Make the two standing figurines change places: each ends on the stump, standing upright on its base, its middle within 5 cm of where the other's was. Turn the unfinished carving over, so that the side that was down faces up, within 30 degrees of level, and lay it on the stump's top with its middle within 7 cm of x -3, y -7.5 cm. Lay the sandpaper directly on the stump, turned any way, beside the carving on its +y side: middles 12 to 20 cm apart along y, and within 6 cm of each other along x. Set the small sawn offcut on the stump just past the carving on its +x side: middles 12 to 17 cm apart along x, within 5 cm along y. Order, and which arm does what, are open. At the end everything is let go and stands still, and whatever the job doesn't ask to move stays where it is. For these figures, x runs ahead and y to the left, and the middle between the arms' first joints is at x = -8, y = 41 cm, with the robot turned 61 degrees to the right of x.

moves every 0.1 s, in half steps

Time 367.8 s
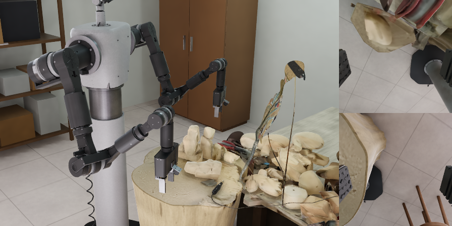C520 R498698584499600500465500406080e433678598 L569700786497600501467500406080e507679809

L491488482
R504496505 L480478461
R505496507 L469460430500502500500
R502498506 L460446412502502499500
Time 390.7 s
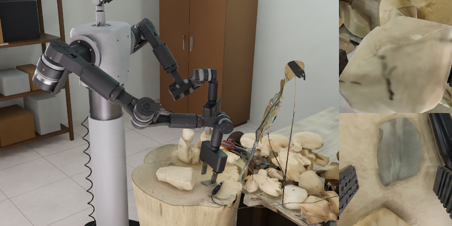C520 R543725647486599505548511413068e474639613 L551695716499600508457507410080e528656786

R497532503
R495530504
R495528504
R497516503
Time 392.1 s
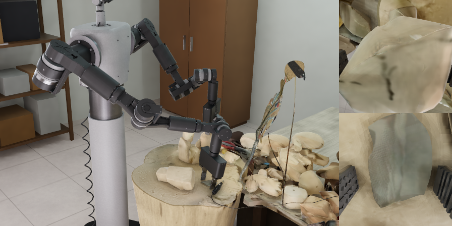C520 R543731648486599505548512413067e474640616 L551695716499600508457507410080e528656786

R498506501
R500500500
R500500500
R498500501
R497498499
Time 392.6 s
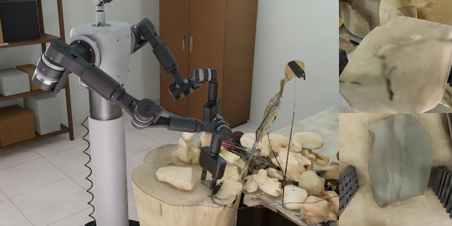C520 R543731648486599505548512413067e474640616 L551695716499600508457507410080e528656786

hold
R500502500500500500460
R503500501500500500460
R501500502500500500460
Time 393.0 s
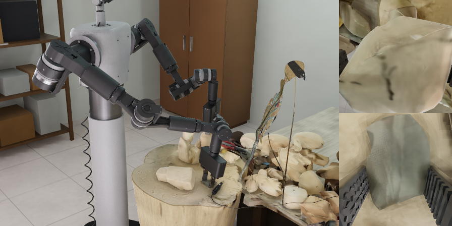C520 R543731648486599506548512413047e474641616 L551695716499600508457507410080e528656786

R501500502500502500460
R500500500500500500460
R500500500500500500460
R500476500 L501478497
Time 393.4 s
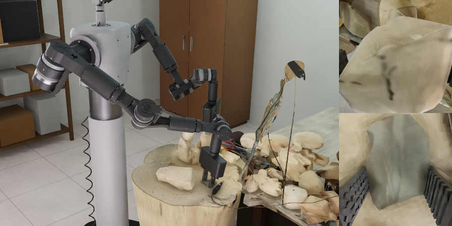C520 R542731648486599506548512413047e474640616 L551695716499600509457508410080e529656785

R500452500 L501456497
R499422503 L521432488494498502500
R495398504 L540420481491496503500
R467408533 L580464475486494503490
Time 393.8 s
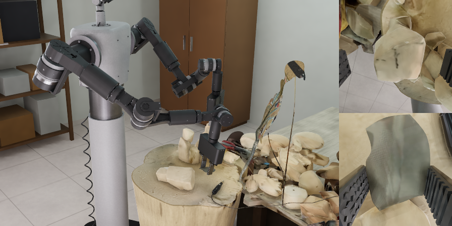C520 R540714652485599506547512413047e473640611 L557683713497600504458502409077e532650783

R439426560 L610512469482492504490
R418448578 L592564484483490506489
R410464586e472552512 L566596489482490504492
R397474575e466560512 L537606497487490505492
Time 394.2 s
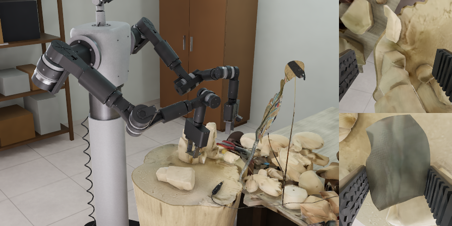C520 R523703667486599505547511413047e468646609 L574696708495599490464488408064e534648786

R386478568 L519598500489492506494e492528524
R376488540 L511572500493496505495e497518520
R369498519 L508548506496496501500
R371518502 L505522502
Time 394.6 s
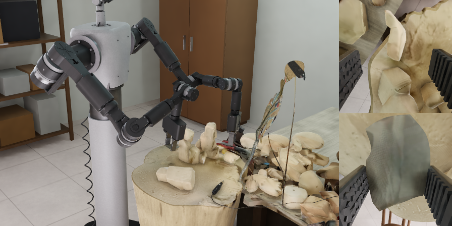C520 R498700675487599506548512413047e459657606 L577709708493598484467483407059e533652789

R375534496 L501508502
R413566493e431558478
R450592492e436550487
R472580493
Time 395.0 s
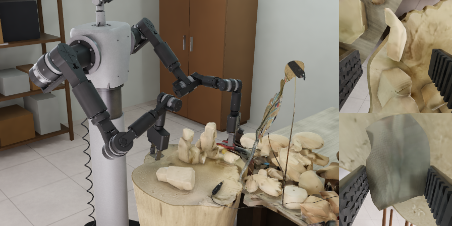C520 R483713674487599507548512413047e447667602 L577710708493598484468483407059e533652789

R483556493 Le509492507
R492538496 Le511490507
R496528499
R498514501
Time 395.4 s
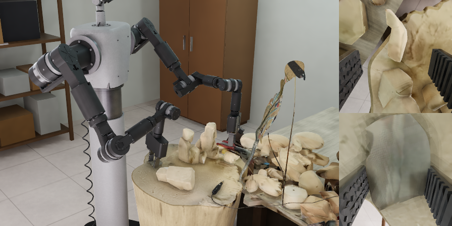C520 R481721674486599506548512413047e444670601 L577710708493598484467483407059e534652790

R498504501
hold
hold
hold
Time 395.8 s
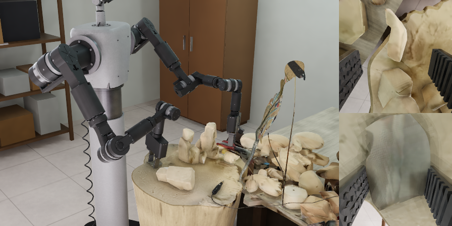C520 R481721674486599506548512413047e443670601 L577710708493598484467482407059e534652790

hold
hold
R502498499500500500518 L498516494500502500500
R502496499500500500518 L497532491500504500500
R502486499500500500513 L494550489501504502500
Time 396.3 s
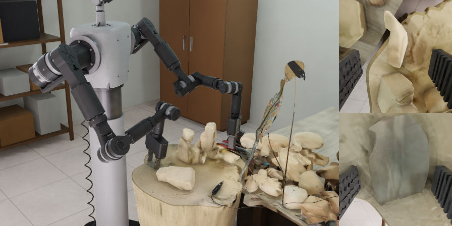C520 R481721674486599506548512413064e444669601 L577714707493598484466482408059e533652789

R504476499 L493562486501504502500
R507448495 L492556488
R512422492 L491544493
R508406468 L494532496
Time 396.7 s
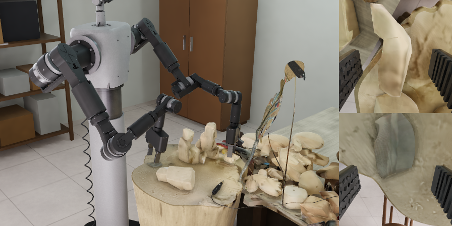C520 R481709671485599506548512413064e447666599 L576725705492598484465482408059e531653787

R501400442 L497524497
R496418429 L497512497500500500460
R491436427 L497506499500500500460e509494507
R492458443 L500504500498500501460e512492509
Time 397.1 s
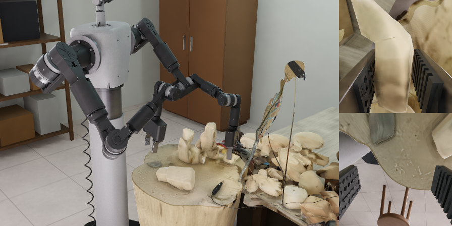C520 R479693659485599506548513413064e449661591 L575728704492598484465482408027e531653786

R497472461 L503502503500502500473
R498486482e502482476 L501500502500500500474
R502496493e505486485 L500500500500500500474
R502498495
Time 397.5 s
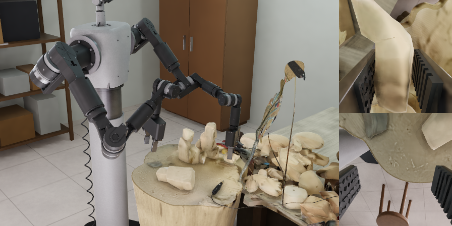C520 R479690655486599506548512413064e449658587 L576728704492598483465482408027e532653787

hold
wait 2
L500478500
L500456500
L482452468
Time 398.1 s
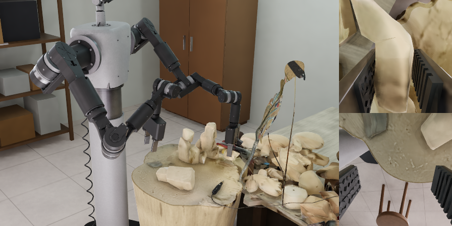C520 R479690655486599506548512413064e449658587 L575723704492598484465482408027e532652786

L465458438
L444470408
L434480394
L418488396
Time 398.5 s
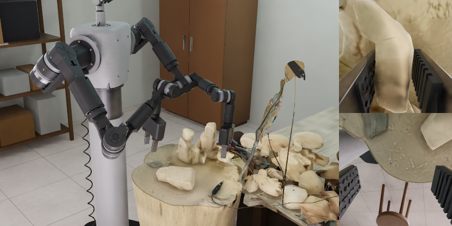C520 R479690655486599506548512413064e449658587 L564718686492598484465482408027e528649774

L408488403
L396494418
L389496427
L403508443
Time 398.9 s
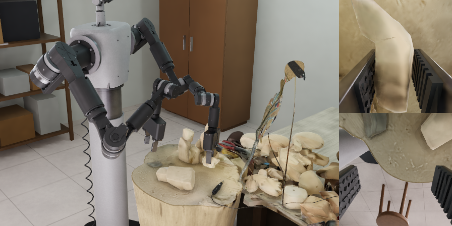C520 R479690655486599506548512413064e449658587 L544716670492598484465482408027e520649763

L420518454
L453530476
L483538493
L498532501
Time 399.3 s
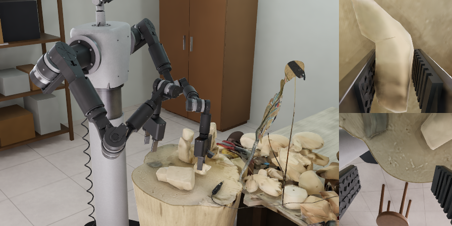C520 R479690655486599506548512413064e449658587 L536722666492598483465482408027e515651760

L498526501
L498514501
L498504501
hold
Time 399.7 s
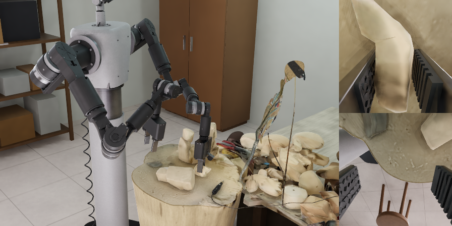C520 R479690655486599506548512413064e449658587 L536725666492598484465482408027e514652760

hold
L501498502500500500532
L501496502500500500532
L501490502500500500523
L503482503
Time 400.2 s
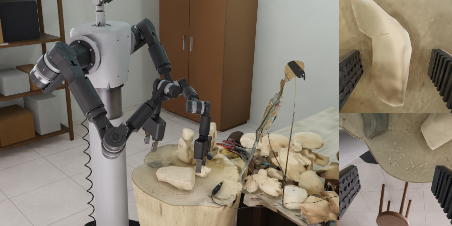C520 R479690655486599506548512413064e449658587 L536723666492598484464482408058e515652760

L505458507
L505440509
L508418506
L508404506
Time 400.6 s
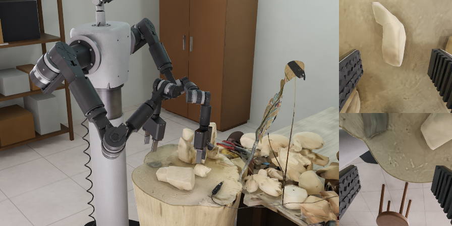C520 R479690655486599506548512413064e449658587 L536710668491598484464482408058e518650761

L506410500
L503422497
L501442497
L504460499
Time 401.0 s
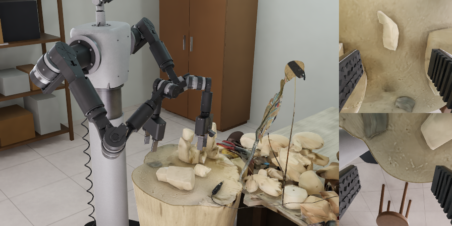C520 R479690655486599506548512413064e449658587 L537696668492598484464482408058e521645761

L502480499
L501494497e509490501
Le507492502
hold
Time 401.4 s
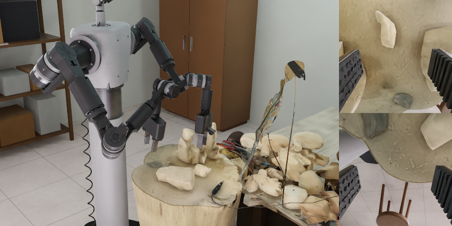C520 R479690655486599506548512413064e449658587 L536694668491598483464481408058e522644761

hold
hold
hold
hold
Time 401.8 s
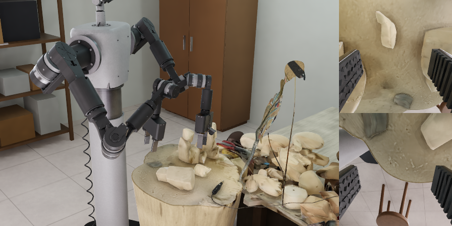C520 R479690655486599506548512413064e449658587 L537694668491598483465481408058e522644761

hold
hold
hold
hold
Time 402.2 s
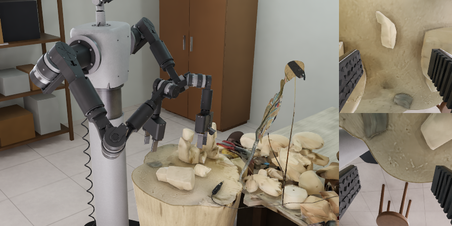C520 R479690655486599506548512413064e449658587 L537694668491598483465481408058e522644761

hold
hold
hold
hold
